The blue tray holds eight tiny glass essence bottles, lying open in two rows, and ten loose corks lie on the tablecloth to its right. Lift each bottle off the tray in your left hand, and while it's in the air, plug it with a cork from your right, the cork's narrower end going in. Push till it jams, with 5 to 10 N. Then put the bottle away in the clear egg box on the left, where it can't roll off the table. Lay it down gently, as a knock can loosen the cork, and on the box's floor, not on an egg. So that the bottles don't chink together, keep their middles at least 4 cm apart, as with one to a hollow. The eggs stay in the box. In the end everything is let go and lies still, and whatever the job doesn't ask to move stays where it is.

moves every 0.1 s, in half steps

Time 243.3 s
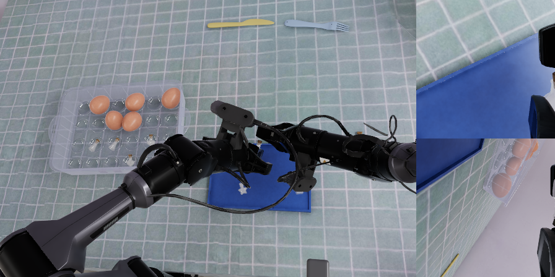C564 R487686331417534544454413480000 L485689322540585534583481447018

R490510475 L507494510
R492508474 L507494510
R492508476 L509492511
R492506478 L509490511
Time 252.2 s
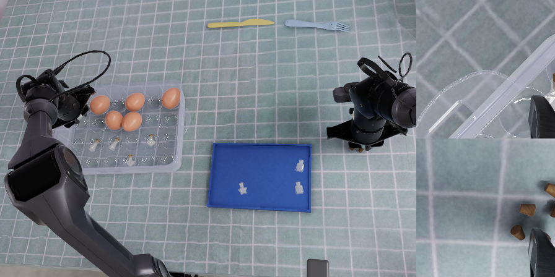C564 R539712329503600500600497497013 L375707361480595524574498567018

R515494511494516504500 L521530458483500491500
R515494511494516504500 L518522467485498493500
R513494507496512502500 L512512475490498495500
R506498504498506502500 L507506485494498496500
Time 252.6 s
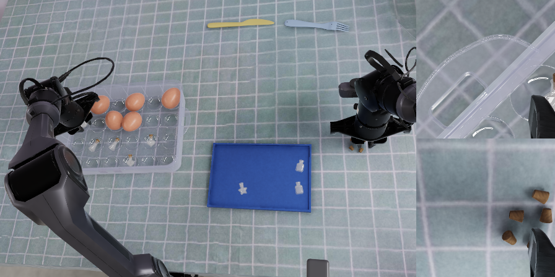C564 R540711331501600498600498492013 L377710357483597518574500568018

L504502494
hold
hold
hold
hold
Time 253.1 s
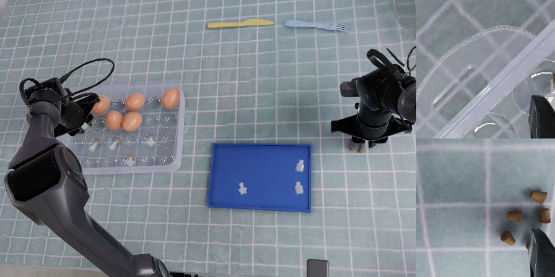C564 R541711331501600498600499491013 L377710356483597517574501568018

R501502512 L500496500500500500514
R502506524500502500500 L500496500500500500509
R502506522 L498494500
R501506512 L498492502
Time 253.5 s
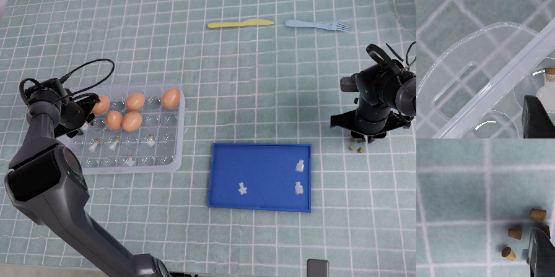C564 R541712334501600498599499489013 L377710356484597516574501568027

R500510500 L498468502
R500516494 L498442504
R500516494 L508418501
R500516494 L518408497502502500500
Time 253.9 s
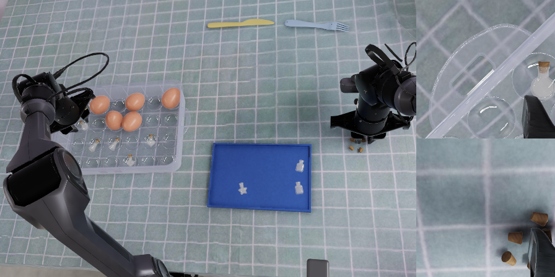C564 R541713334501600497599499489013 L377702355483597515573502569027

R500514494 L524418494
R500512494 L547442487498504496500
R500508494 L567464477496506496500
R500508494 L582476470496506494500
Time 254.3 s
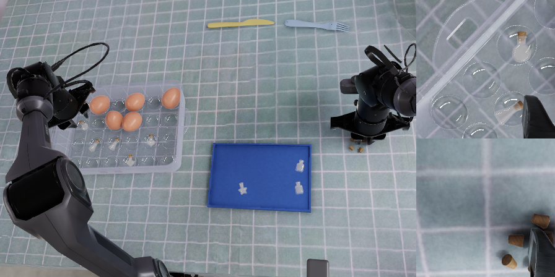C564 R541714334501600497599499489013 L384693352485598514574502567027

R500506494 L562488476496504496500
R500506494 L562496474496504496500
R500504496 L568500469496506496500
L578500465496508496500
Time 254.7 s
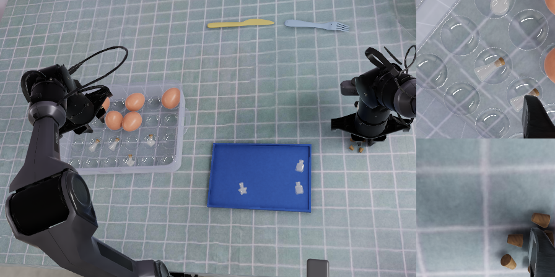C564 R541715333501600497599498489013 L396692347488599512576502565027

L560498474498506498500
R498500500500500500495 L560498472498508500500
R498502500500500500495 L566500467498510500500
R498500500500500500495 L576500463496512500500
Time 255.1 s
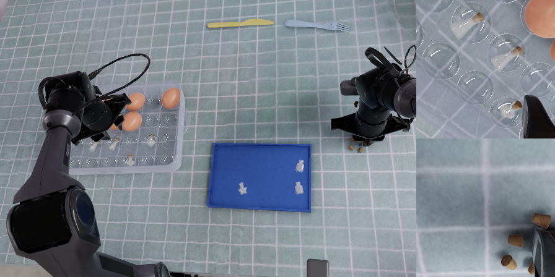C564 R541715333501600498599499489008 L407692342490599510579502561027

R500500500500500500495 L558500474498510500500
R500500500500500500495 L558498474498512500500
R500502500500500500495 L564500469498514500500
R500500500500500500507 L574500463498518500500
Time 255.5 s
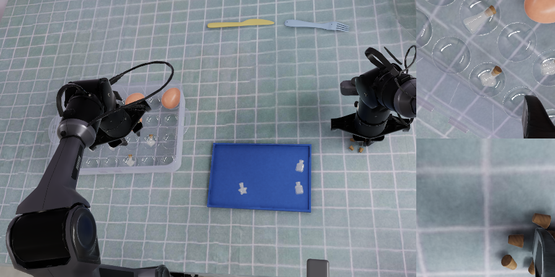C564 R541715333501600498599499489007 L418692337491599510583501555027

L556500470500514500500
R500496500 L558500470500516500500
R500490500 L564500467500518502500
R500484500 L576502463500522502500
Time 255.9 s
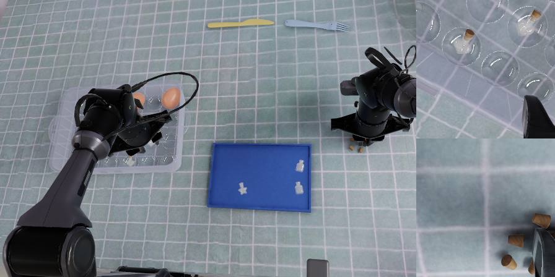C564 R541715333501600498599499489007 L429692331493599511588501547027

R500484500 L556500472500516502500
R500480500 L556500472500518500500
R500478500 L562500468500522500500
R500476500 L574502463500526500500
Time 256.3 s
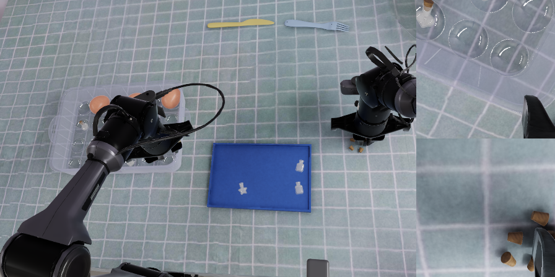C564 R541714333501600498599499489007 L440692326495599512593500536027

R500478502 L556502470500520502500
R498482502 L554508470500520502500
R498484504 L560512468500524502500
R496484504 L568516465502526502500
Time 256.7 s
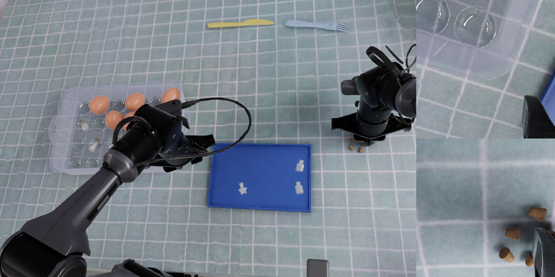C564 R541713333501600497599499489007 L450693320496599511597501524027

R498484506 L570524467502528502500
R498484506 L572532469504530500500
R498486504 L572538473504530500500
R498492502 L566542475502528500500
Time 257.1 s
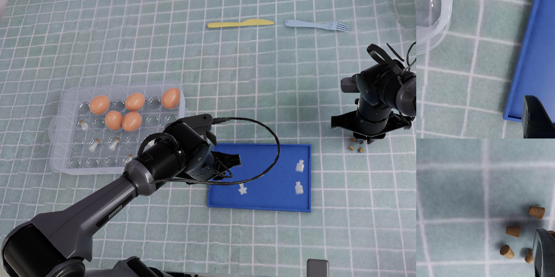C564 R541712333501600498599499489007 L461698314498599512600502508027

R500496500 L557540480502524500500
L549536485502520500500
L541532489502516500500
L530526494502512500500
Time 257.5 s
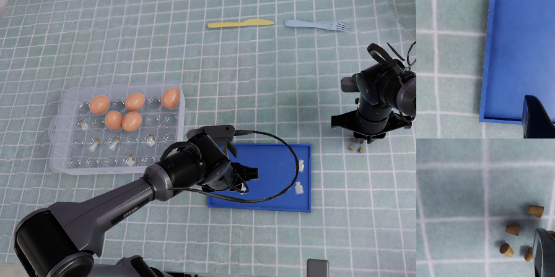C564 R541711333501600498599499489007 L468702311499599512600501498027

L526522494502510500500
L522520494502510500500
L522518494500510500500
L520518495500508502500
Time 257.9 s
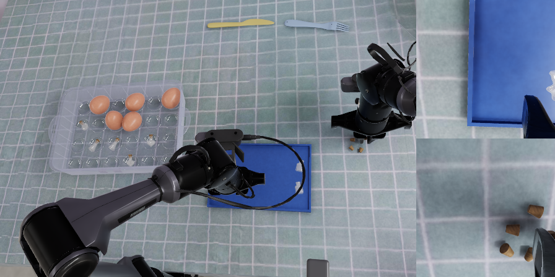C564 R541711333501600498599499489007 L471705310499599512600501494027

L520516495502508502500
L520516497502508500500
L518516499502508500500
L514514499502506500500
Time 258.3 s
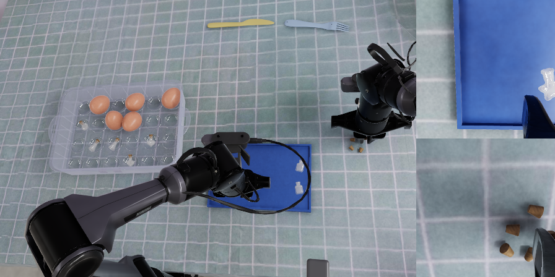C564 R541711333501600498599499489007 L473706309499599512600502492027

L510510499
L506508500
L504508502
L504508502
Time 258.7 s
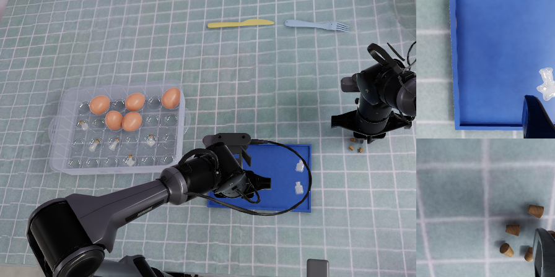C564 R541711333501600498599499489007 L474707309500599513600502491027

L506506502
L504506500
L502504500
hold
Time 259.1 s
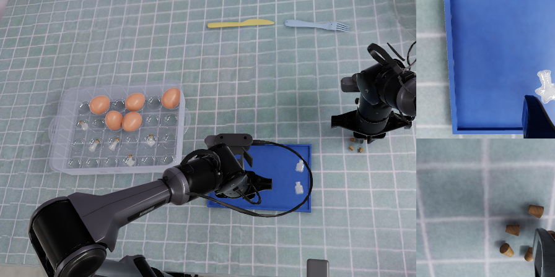C564 R541711333501600498599499489007 L474707309500599513599502490027

hold
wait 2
R504500500500486500500 L502504500
R508502499500470500500 L504510500498498500500
R512502499500458500500 L504518500
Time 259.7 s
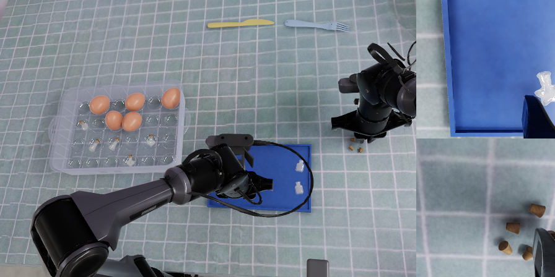C564 R541711333501600498600499499007 L474708309499599513599502490027

R516504499500454500500 L502522500
R520506497500454500500 L500522500
R522508494498454500500 L500520502
R516518497500468500500 L498516502
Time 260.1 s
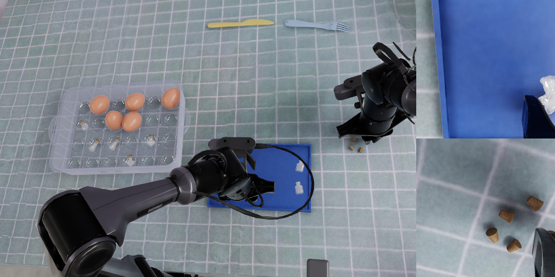C564 R543711333501600497597500525007 L475712309499599512599502490027

R510526499500484500500 L498512502
R506526500 L498506502
R506524500 L498502504
R506522498 L496502504
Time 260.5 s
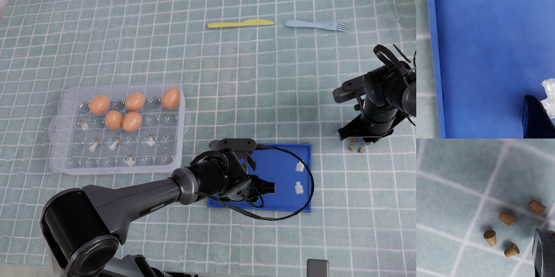C564 R543713333500600498596500529007 L475713309499599512599502490027

R508518495 L496500502
R508516495 L496500502500498500495
R508514495 L498500502500500500495
R506514498 L498500502500500500492
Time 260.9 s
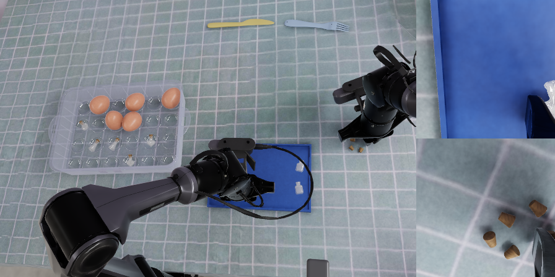C564 R544713333501600498596500529007 L475713309499599512600502490021

R506512498 L500500500500500500492
R504508498 L500500500500500500492
R502504500 L500500500500500500492
L500500500500500500495
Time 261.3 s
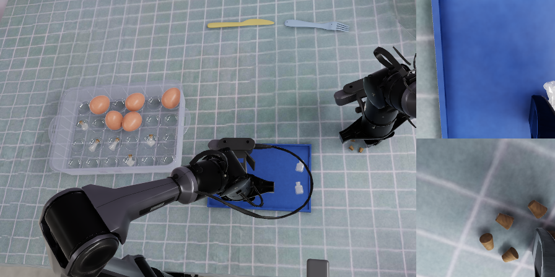C564 R544715333501600497596500529007 L475713309499599512600502491017

L500500500500500500495
R500500500500500500514 L500500500500500500506
R500500500500500500509
hold
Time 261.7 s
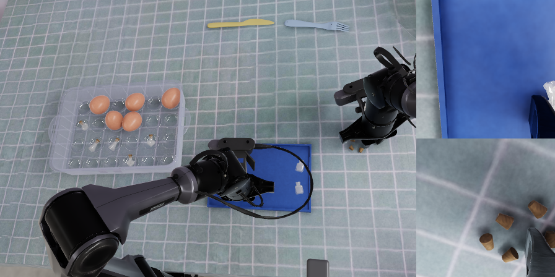C564 R544715333501600497596500529017 L475713309499599512600502491017

hold
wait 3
R500480500 L500490500
R500466500 L500482500
R498460500 L500480500
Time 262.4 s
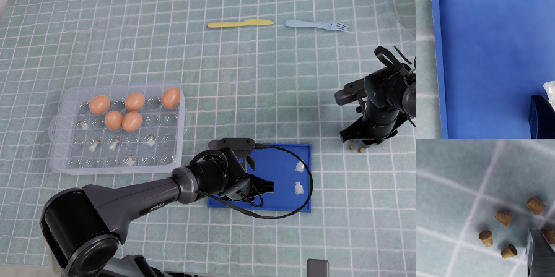C564 R544713332501600497596500529017 L474713309499599512600502491017

R498464502 L502470502
R498474504 L504464504
R498482504 L504462504
R498484504 L504466502
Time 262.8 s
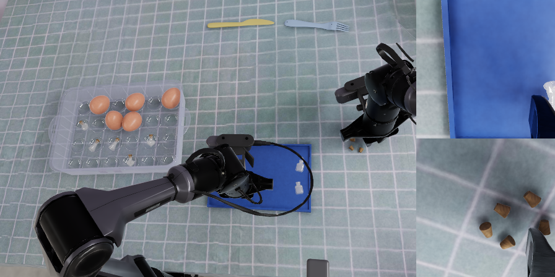C564 R544712332501600497596500529017 L474710310499599513599503490017

R498486500 L504474498
R500490496 L506480498
R501496492 L506484498
R503502488 L508486497
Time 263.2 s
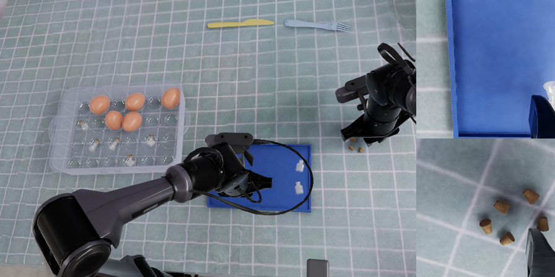C564 R545711332501600497596500529017 L474708310498599513599503490017

R503502490 L508486497
R500500496 L508486497
L506490498
L502494500
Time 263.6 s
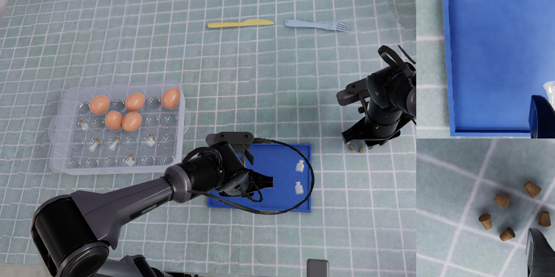C564 R545711331501600496596500529017 L475707310499599513600502491017

hold
hold
hold
hold
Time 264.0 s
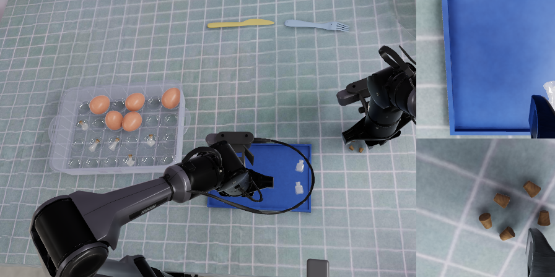C564 R545711331501600497596500529017 L475707310499599513600502490017

hold
hold
R498504500500496500500 L502496502502508494500
R498508500500492500500 L504492504503514488500
R498514500500492500500 L508486505507526481500
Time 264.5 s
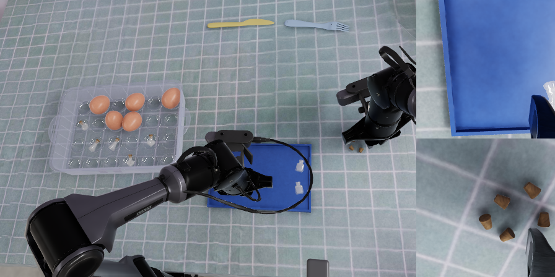C564 R545711331501600498595500530017 L475705310504599514599498486017

R500520498 L510486505508532477500
R500522498 L512486505512538477500
R500522498 L513484507516538477500
R500516498 L513484507521538479500
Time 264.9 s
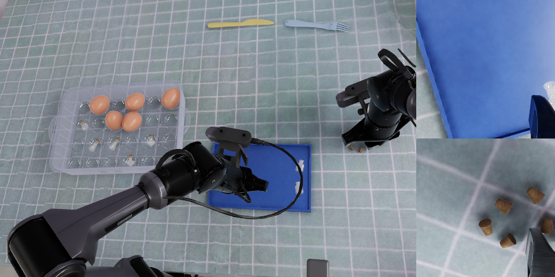C564 R545713331500600499595500531017 L477702311519597518593488465017

R500512496 L513484507523538480500
R500510496 L513484507525538482500
R500510496 L513482509527538484500
R500510496 L513482509527534486500
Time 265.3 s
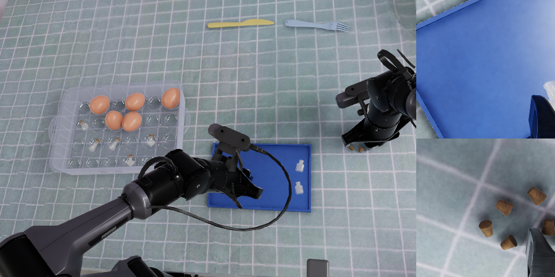C564 R545714331501600498595500531017 L479698312533591524582485444017

R500508498 L511484509527530488500
R500504498 L509490507522524492500
L507492508522522494500
L507490508524522494500
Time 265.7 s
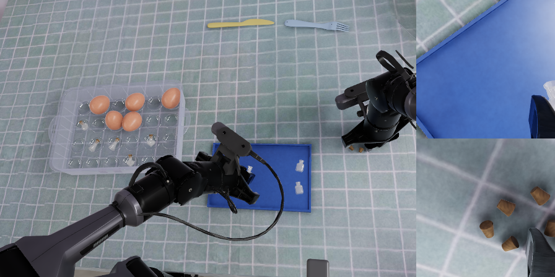C564 R545714331501600498595500532017 L480695312541587529571489430017

L505494508518516495500
L505494508516512495500
L504494506516510495500
L502498506512506497500
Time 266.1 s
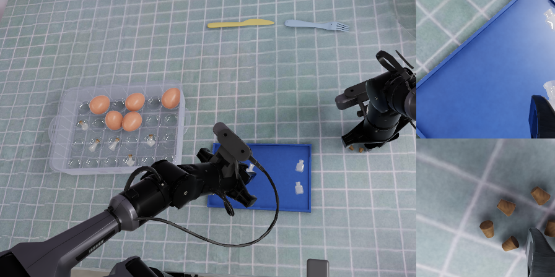C564 R545714331501600498595500532017 L481694313545583532565494424017

L500500504508502497500
L500502504
L500504502
L500504502
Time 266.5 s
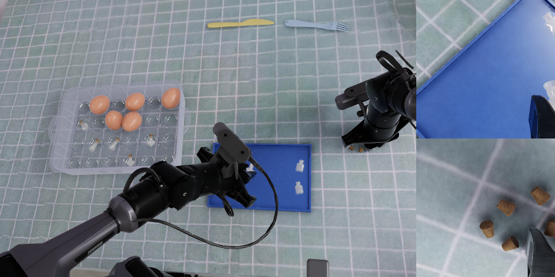C564 R545714331501600498595500532017 L481693313546582533564495423017

L500504502
hold
hold
hold
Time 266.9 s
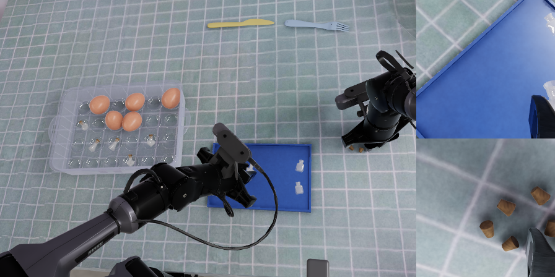C564 R545714331501600498595500532017 L481694314547582534564495423017

hold
hold
R500500500500500500495
R500500500500500500495
R500500500500500500495
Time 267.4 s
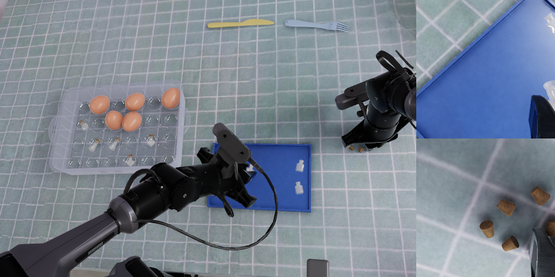C564 R545714331501600498595500532011 L481694314547582534564496423017

R500500500500500500495
R500500500500500500495
R500500500500500500495
R500500500500500500495
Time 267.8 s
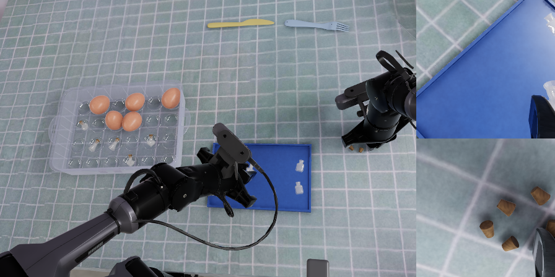C564 R545714331501600498595500532007 L481694314547582534564496423017

R500500500500500500495
R500500500500500500507
hold
R500488500
R500476500
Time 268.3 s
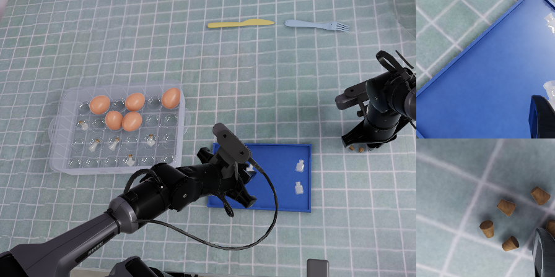C564 R545714331501600497595500532007 L481694314547582534564496423017

R500458500
R498442502
R496452506502454502500
R498468506502406502500
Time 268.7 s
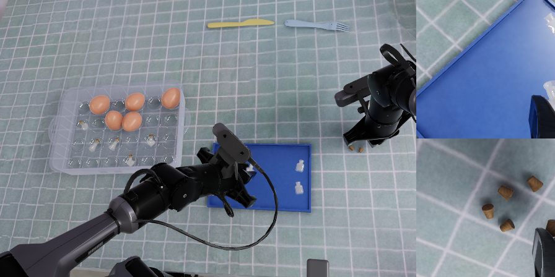C564 R545709331501600497590500544007 L481694314547582534564496424017

R498482504502372502500
R498486504502360502500
R494482506510396499500
R492478507520432501500
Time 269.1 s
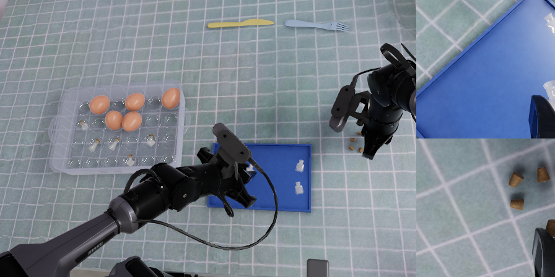C564 R544708330501600498542501591007 L481694314547582534564496423017

R488474507528458500500
R489474511534462502500
R489474513536462501500
R489474513536462501500
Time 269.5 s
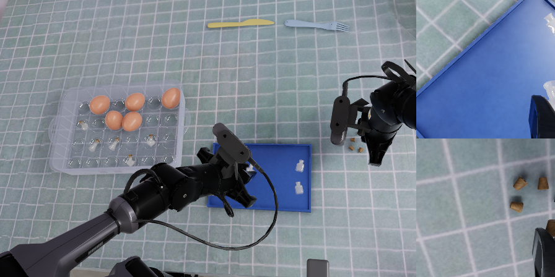C564 R542705331498599514522486597007 L481694314547582534564496423017

R489474513536462499500
R487474515536462499500
R487472515536462499500
R485472513536462501500
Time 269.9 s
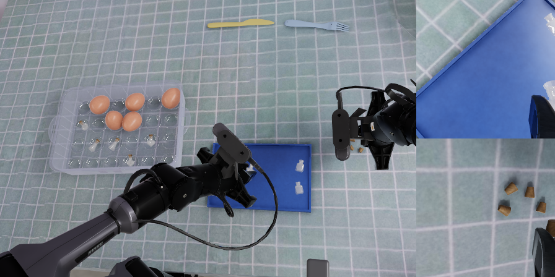C564 R541702332493595531502469595007 L481694314547582534564496423017

R485470513536460501500
R483470513538460501500
R483468513538462501500
R481468511538462501500
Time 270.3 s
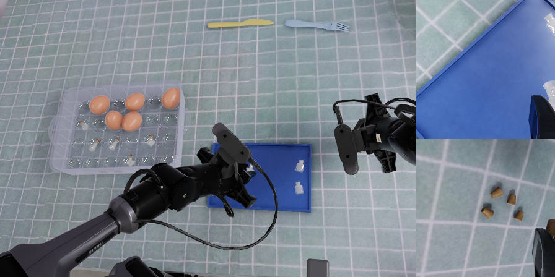C564 R539699333484588545482452586007 L481694314547582534564496423017

R481466511538462499500
R481466511538462499500
R479464512538464501500
R479464512538464501500
